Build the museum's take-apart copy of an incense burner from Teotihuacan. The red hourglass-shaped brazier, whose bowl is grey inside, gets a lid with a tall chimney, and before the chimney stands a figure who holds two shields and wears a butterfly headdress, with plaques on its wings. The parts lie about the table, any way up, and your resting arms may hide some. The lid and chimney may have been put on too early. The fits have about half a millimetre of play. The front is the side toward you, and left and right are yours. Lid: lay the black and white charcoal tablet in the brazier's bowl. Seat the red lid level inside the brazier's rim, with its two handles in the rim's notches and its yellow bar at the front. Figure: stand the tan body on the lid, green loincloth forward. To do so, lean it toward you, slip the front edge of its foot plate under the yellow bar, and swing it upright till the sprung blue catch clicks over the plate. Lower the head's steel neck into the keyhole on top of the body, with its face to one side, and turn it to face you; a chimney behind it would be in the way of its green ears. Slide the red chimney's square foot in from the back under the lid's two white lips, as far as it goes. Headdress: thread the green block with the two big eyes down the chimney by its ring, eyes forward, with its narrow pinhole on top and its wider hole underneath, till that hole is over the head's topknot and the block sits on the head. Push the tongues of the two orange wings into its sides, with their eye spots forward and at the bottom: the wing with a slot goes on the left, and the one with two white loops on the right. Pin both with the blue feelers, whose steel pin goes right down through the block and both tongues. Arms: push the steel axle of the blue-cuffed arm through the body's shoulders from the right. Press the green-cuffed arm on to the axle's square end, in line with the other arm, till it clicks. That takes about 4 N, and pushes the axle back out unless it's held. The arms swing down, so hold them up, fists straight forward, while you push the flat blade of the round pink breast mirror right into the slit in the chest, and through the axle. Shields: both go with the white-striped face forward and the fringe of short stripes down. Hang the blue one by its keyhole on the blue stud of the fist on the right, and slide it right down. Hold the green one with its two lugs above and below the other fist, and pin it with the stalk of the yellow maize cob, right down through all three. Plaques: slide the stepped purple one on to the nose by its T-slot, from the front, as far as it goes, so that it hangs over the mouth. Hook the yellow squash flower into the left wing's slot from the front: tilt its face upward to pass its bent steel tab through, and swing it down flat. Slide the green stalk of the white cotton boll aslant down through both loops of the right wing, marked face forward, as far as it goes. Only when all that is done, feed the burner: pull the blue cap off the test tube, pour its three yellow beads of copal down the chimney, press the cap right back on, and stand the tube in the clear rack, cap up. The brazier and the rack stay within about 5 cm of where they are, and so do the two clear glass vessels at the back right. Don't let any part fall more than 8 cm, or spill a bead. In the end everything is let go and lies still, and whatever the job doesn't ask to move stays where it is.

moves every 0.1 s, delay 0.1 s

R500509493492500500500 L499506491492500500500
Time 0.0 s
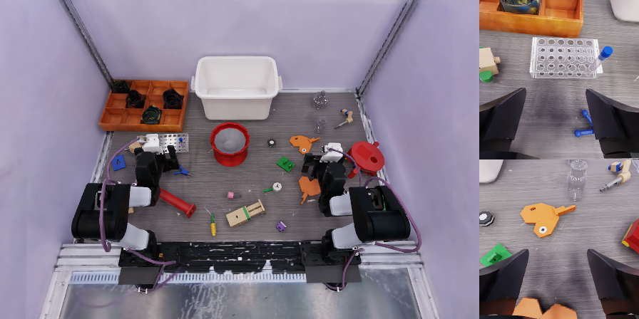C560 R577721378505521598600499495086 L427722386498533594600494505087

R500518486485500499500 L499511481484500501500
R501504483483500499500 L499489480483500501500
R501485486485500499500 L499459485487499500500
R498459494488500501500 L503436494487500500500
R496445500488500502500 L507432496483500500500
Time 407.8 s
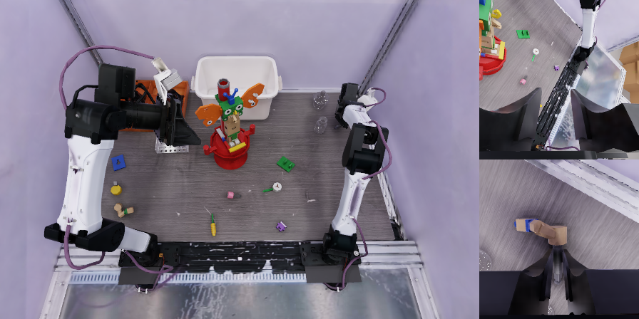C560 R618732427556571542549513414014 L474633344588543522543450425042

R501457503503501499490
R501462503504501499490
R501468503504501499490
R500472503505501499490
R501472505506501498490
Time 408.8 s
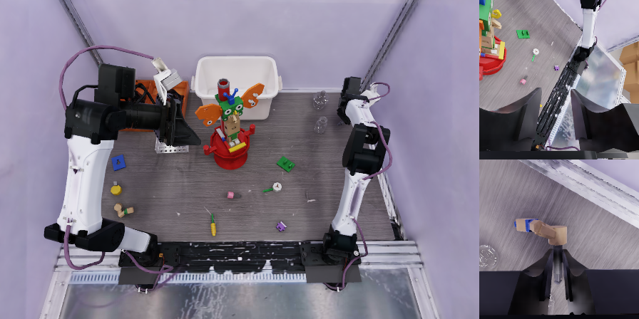C560 R618724427556571542549512413014 L474633344588543522543450425042

R502489503503501499490
R501500502
R500508500
R499509500
R499509499
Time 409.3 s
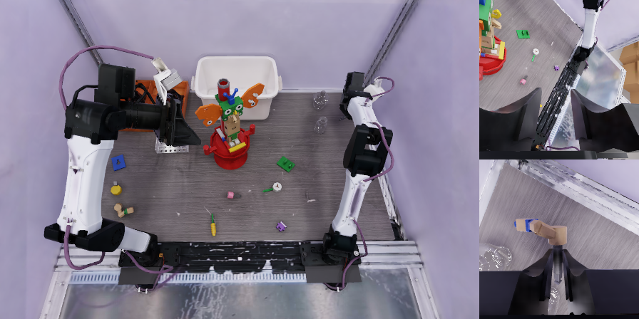C560 R619719428558569544548515414014 L474633344588543522543450425042

R500509499
R500509499
R500509499
R499509499
R499509499
R499509499
R489499504500488499490 L508499512503499500516
R479490509500476497490 L516497523505497500516
R462474505502461494490 L535499535506498499512
R449450501505451491490 L551503544506499499500
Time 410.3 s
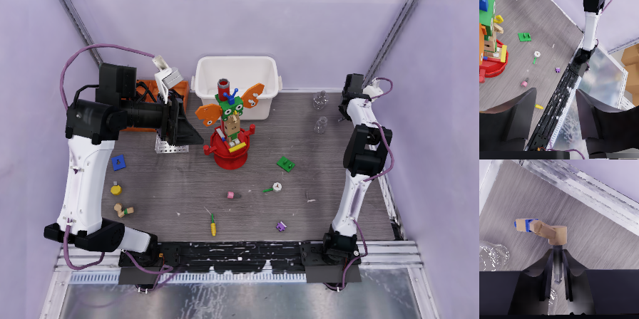C560 R617723428553570548558511419014 L477632346588541524543453423058

R437426495511444486490 L561512542503501499500
R432408496518441483490 L564517537501502499500
R432409490522440480490 L551516524500502500500
R434421484522441478490 L539515515499502500500
R436435478522443475490 L522512512
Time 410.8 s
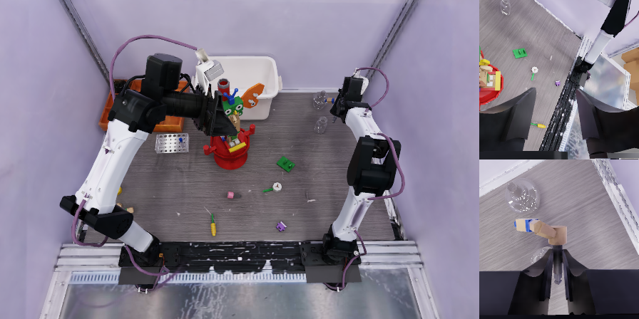C560 R598701421524557578595505468014 L498636353590540517536453419058

R437443475523444473490 L512509511
R438443476526445472490 L507509510
R440438479529446472490 L506510509
R446430484534448471490 L506511508499498502500
R449427485536450470490 L505511507498499502500
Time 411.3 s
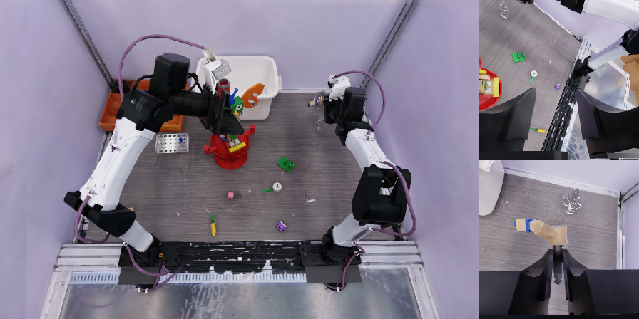C560 R581686411488538592595478522014 L500636355590539518536454419058

R450428482539452469490 L504511505498499502500
R451429478540454468490 L502508503
R451431472543457467490 L500504501
R451431469545460467490
R446437465548464467490 L500498498
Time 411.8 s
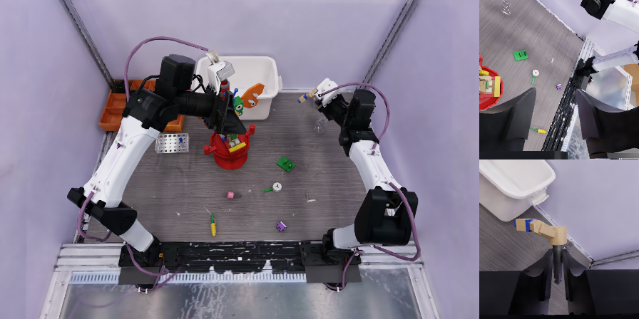C560 R570667408456514589568440543014 L501639356589541519538453421058

R441442462550467467490 L500498498
R430451455551468468490 L500498498
R424457450552469470490 L499498499
R424462442554471472490 L499498499
R427464436556472475490 L499498499
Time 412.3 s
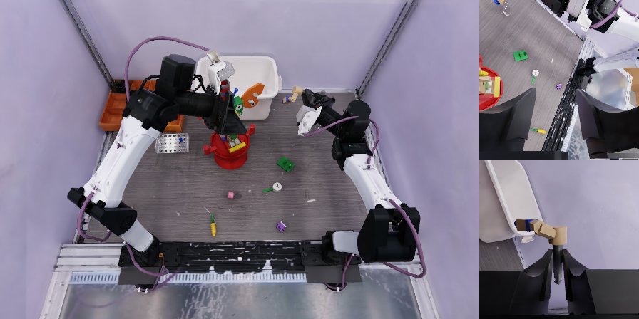C560 R545650395426493566524404516014 L502639356589541519538453420058

R434468429557474479490 L499498499
R440469424558476482490 L499498499
R449476423552478486490 L499498499
R456482424546480490490 L499498499
R469489439534485493490 L499498499
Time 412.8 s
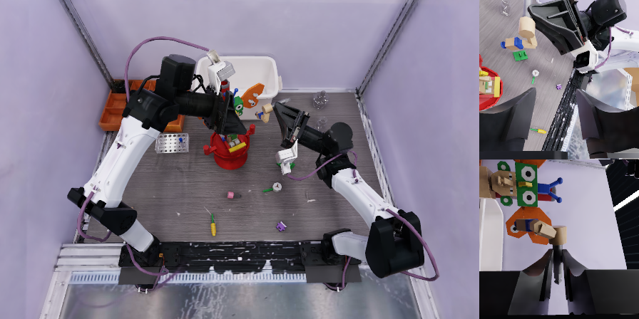C560 R522643372408481534506406466014 L502639356589541519538453420058

R478496452524488496490 L499498499
R488499470516492497490 L499498499
R493501481510495498490 L499498499
R496501487507496498490
R496502488505496498490 L499498499
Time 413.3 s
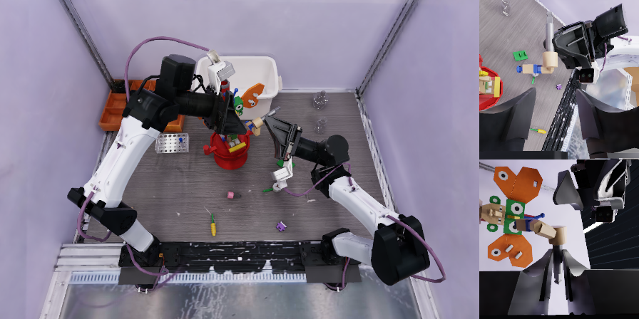C560 R517642362405479524507413451014 L502639356589541519538453420058

R496503489504496498490
R496503489504496498490
R496503490503497498490
R498501492502498499490
R499499495
